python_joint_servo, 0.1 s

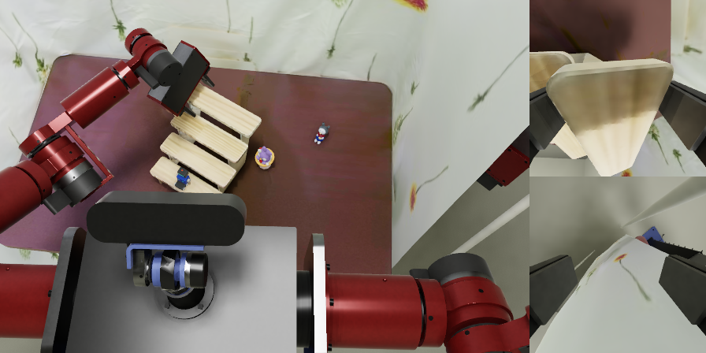R joints 63 41 -37 -82 126 109 158, 257 -502 452, 0 2 -100, -74 67 1, 78. L joints -147 -113 137 -41 -33 77 -105, 556 80 174, 16 -30 -94, 82 -49 29, 78. Camera -120 -104 1229, 40 1 -92, 3 -100 0
right.servo_j([1.096, 0.711, -0.654, -1.432, 2.194, 1.906, 2.759])
right.gripper.move(0.078)
left.servo_j([-2.563, -1.968, 2.383, -0.720, -0.572, 1.338, -1.827])
left.gripper.move(0.078)

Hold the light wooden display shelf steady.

left.servo_j([-2.566, -1.970, 2.383, -0.713, -0.573, 1.336, -1.822])
